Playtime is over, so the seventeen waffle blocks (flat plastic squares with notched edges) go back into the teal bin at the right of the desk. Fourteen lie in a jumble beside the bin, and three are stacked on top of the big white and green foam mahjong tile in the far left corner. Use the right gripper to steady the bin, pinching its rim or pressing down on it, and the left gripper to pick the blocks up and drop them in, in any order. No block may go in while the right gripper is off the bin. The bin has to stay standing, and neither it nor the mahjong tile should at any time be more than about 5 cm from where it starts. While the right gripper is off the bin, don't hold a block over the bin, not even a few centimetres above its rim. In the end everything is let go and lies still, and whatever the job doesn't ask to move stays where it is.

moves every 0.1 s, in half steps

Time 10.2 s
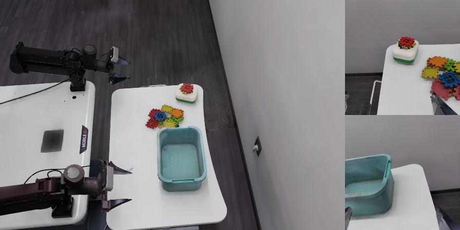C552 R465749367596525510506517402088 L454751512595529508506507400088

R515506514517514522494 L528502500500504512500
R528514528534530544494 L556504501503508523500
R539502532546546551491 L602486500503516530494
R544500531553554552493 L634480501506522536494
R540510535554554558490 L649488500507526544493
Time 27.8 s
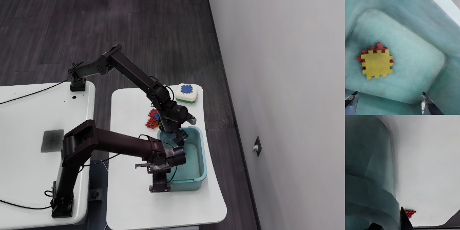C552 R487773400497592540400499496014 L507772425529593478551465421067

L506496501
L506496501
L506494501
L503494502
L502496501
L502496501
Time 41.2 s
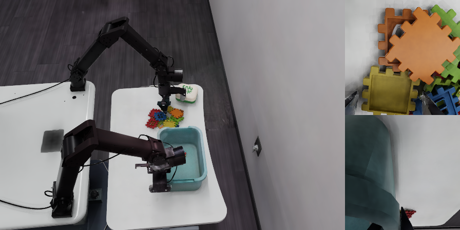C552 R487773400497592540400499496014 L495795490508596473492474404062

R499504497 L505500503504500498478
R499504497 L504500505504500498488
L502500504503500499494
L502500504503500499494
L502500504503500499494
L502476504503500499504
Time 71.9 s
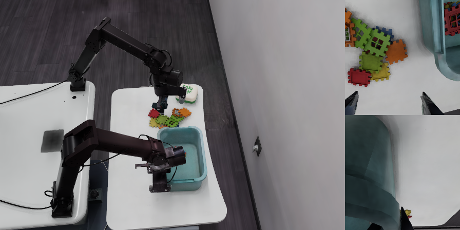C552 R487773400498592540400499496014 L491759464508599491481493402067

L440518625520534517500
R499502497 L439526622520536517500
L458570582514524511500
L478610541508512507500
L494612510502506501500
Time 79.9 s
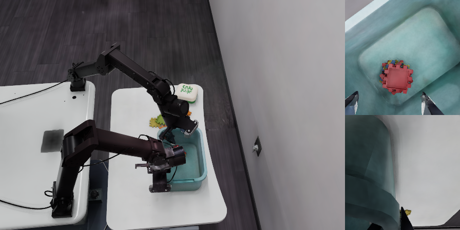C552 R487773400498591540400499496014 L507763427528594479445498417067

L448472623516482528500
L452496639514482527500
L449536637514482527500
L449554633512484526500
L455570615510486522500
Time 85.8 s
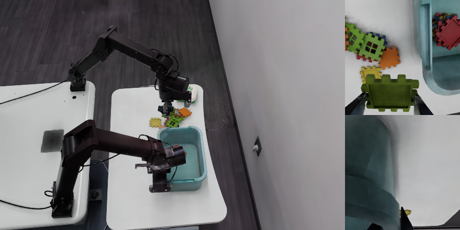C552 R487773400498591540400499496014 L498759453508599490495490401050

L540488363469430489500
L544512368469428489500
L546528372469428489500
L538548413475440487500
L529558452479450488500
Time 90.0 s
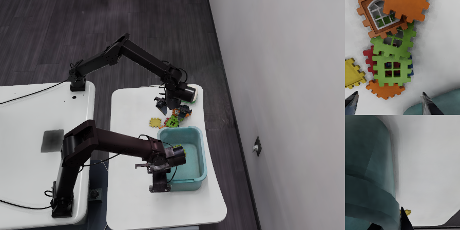C552 R487773400498591540400499496014 L501782466500600500588500452067

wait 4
L500520500501500503500
L501542503503498507500
L503550502503498507500
L505542503
L508528502
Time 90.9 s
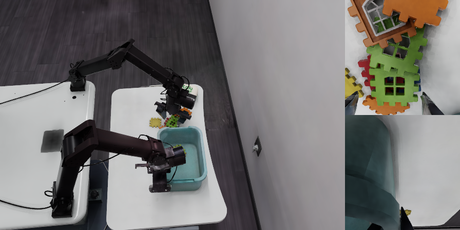C552 R487773400498591540400499496014 L500790467495600502588506452067

L510522503501500498500
L506514501
L504506500
L507500500498500499478
L507498500498500499478
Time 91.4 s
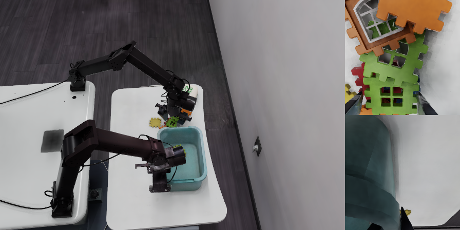C552 R487773400498591540400499496014 L501794467495600503588506453054

L504498500498500499488
hold
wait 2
L501468498498500499506
L502436497
L503390490497528493500
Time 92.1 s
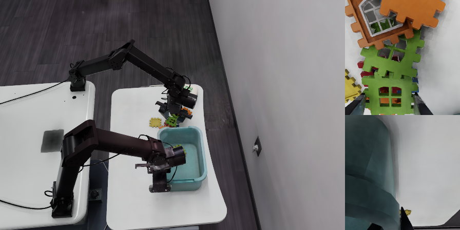C552 R487773400498591540400499496014 L501787467495600503587506451050

L504364481496558488500
L502378478496568488500
L497406482497566489500
L495452492500542496500
L498478496499520497500
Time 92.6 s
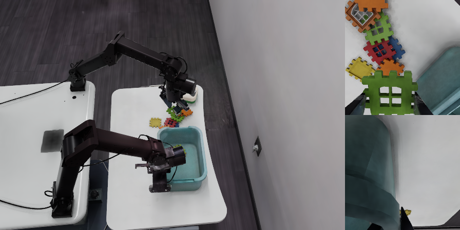C552 R487773400498591540400499496014 L503766463503600499561497421050

L498492499
L498494499
L502492497
L502492497
L502494497
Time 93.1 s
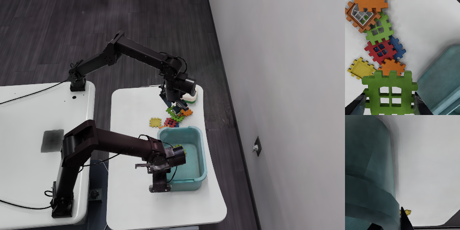C552 R487773400498591540400499496014 L502766464503600499560497420050

L502496497
hold
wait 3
L502486473496500495500
L504470446492500490500
L506466401483502481500
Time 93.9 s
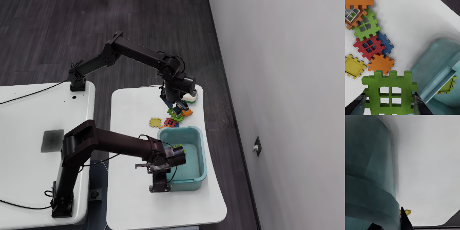C552 R487773400498591540400499496014 L504762456509599495558490419050

L509470372479502473500
L516492356479500473500
L522508355479500476500
L521550398485498482500
L518578443490496485500
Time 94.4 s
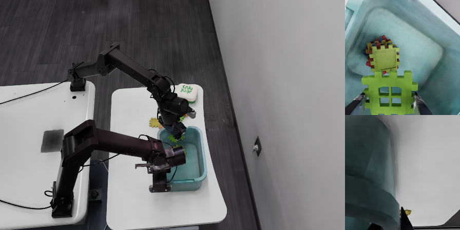C552 R487773400498591540400499496014 L504765426525595480551470419050

L522560478492496486518
L526528492492496486518
L523500497494496490510
L513496498497496493500
L506498501
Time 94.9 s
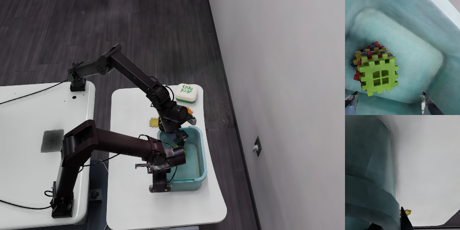C552 R487773400498591540400499496014 L507772424530593477550464421067

L506498501
L506496501
L505496503
L504496500
L503498502
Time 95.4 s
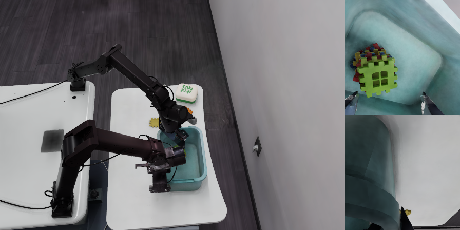C552 R487773400498591540400499496014 L508772424531592477551464422067

hold
L501474503503506502500
L499448506507512504500
L473444545513522510500
L445460584519528516500
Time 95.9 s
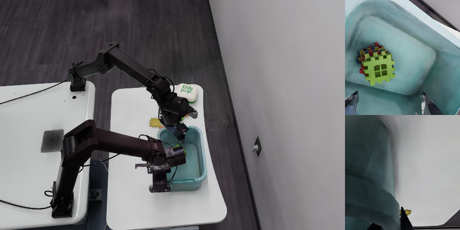C552 R487773400498591540400499496014 L506762428528594479545468417067

L432480611519532518500
L434492619517534515500
L431510620517536515500
L431512615515536514500
L434520610515536514500
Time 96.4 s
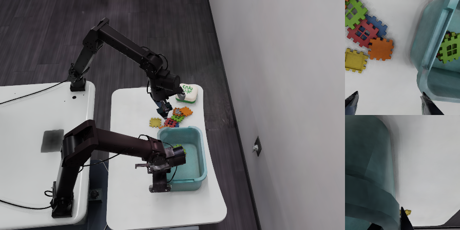C552 R487773400498591540400499496014 L490760458512598488528485405067

L437534609515536514500
L455578576515536514500
L474612543516536512500
L490610513513532510500
L495594504511524509500
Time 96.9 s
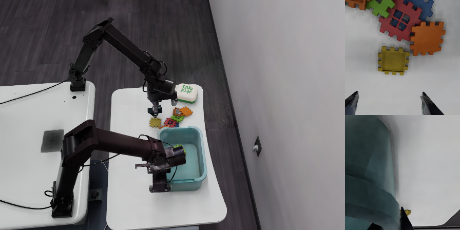C552 R487773400498591540400499496014 L482779472501600497505497400067

L500560500506516506500
L496542500504512505500
L495524501502508504500
L493516500502504504500
L493510500
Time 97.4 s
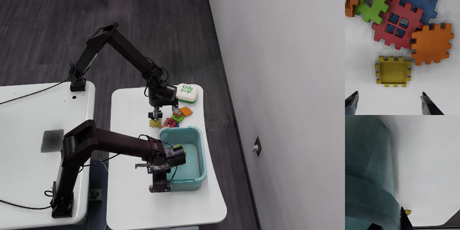C552 R487773400498591540400499496014 L483784472501600499499499400067

L492510502
L492510502
L492510502
L493508500
L495504501
L496502500
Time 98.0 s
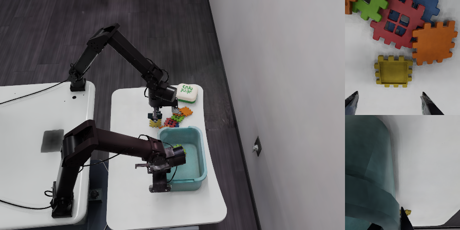C552 R487773400498591540400499496014 L482786472499600500499500400067

hold
hold
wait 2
L498522499
L497546501
L498554499
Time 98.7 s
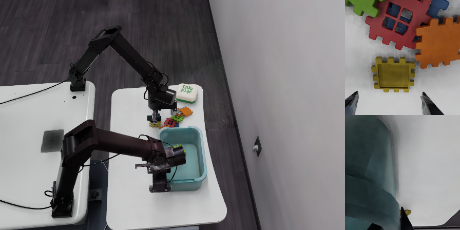C552 R487773400498591540400499496014 L481791472497600501498501400067

L504548498
L507534497
L507526497
L505514499
L505508499
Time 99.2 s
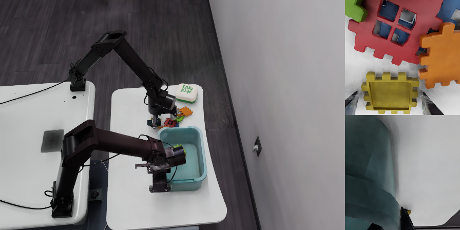C552 R487773400498591540400499496014 L481798472498600501498500400067

L505502499501500498479
L504502500501500498479
L503502502501500498488
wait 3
L503480502501500498506
L503456499
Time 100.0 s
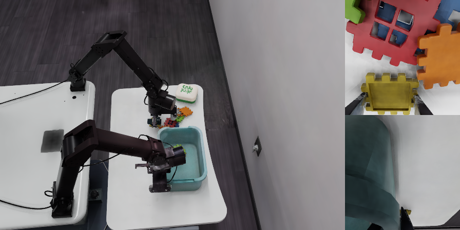C552 R487773400498591540400499496014 L481797472498600501498501400050

L507414492
L512382479
L514372469
L509376466
L502404473
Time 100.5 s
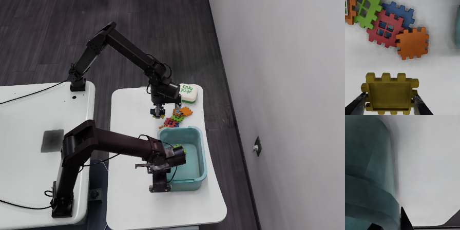C552 R487773400498591540400499496014 L487772466501600500497500400050

L498428480
L493464491501498505500
L492486498
L493498500
L497496498
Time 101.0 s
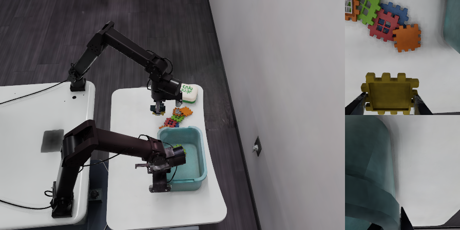C552 R487773400498591540400499496014 L486766464499600501497501400050

L497494498
L498496499
L499496497
L499496497
hold
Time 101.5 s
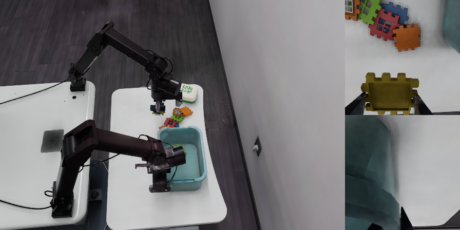C552 R487773400498591540400499496014 L486765464499600501498501400050

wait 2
L510488476493488496500
L520476451487478495500
L537468410477462488500
L546470388471450485500
L553480371468444483500
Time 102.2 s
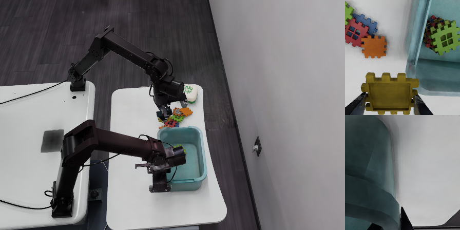C552 R487773400498591540400499496014 L494759447509599488522486403050

L559490365467442485500
L563506367465440484500
L562516372465440484500
L555534404473448484500
L545550441478456487500
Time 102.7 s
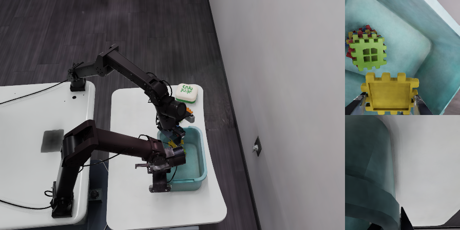C552 R487773400498591540400499496014 L505764419528592473555462426050

L533544476484468488518
L527530490488478488518
L517504494493490491510
L516482493493496491500
L512480496495498492500
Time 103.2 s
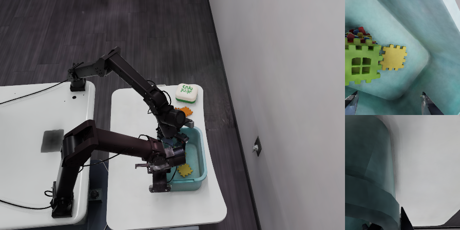C552 R487773400498591540400499496014 L507772417533590472562457435067

L511484497497498493500
L509488496
L508488498
L508490498
L505492499
